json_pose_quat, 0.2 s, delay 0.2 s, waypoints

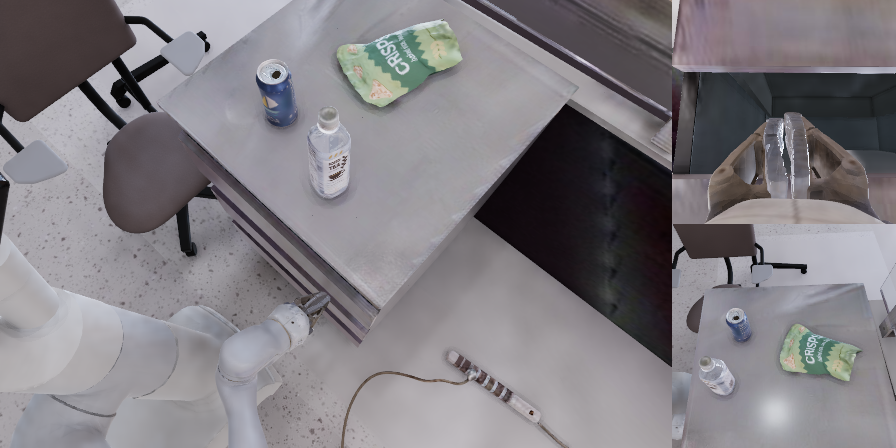R 352 -180 -308, 83 -4 -56, 4 100 -1, 0. Camera 230 -327 676, 27 24 -93, 67 -74 0
{"arm": {"position": [0.352, -0.180, -0.308], "rotation": [0.470, 0.016, 0.882, -0.012], "gripper": 0.000}}

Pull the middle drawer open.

{"arm": {"position": [0.409, -0.172, -0.356], "rotation": [0.469, 0.017, 0.883, -0.003]}}
